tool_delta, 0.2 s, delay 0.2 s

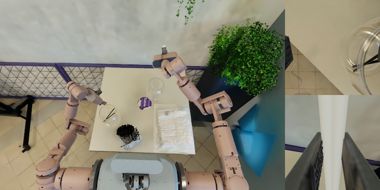R 149 764 747, 10 47 87, 97 -25 2, 17. L -304 1027 536, 25 94 23, 69 -1 -72, 82. Camera 1239, 0 87 49, 100 0 0

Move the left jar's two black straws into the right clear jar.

R502498498500500500497 L494557494482497550499
